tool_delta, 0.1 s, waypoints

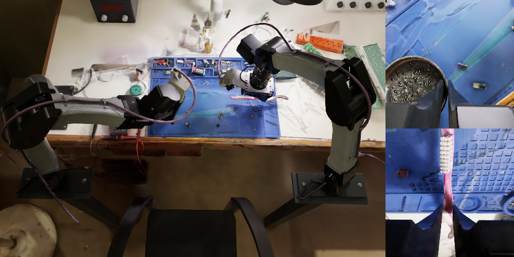R 241 963 536, -6 100 -2, 5 2 100, 14. L -48 943 486, 47 63 62, 78 4 -63, 6. Camera 1006, 1 92 40, 100 -1 0

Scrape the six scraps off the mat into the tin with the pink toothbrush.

R490502492498503500486 L543534486504513493494
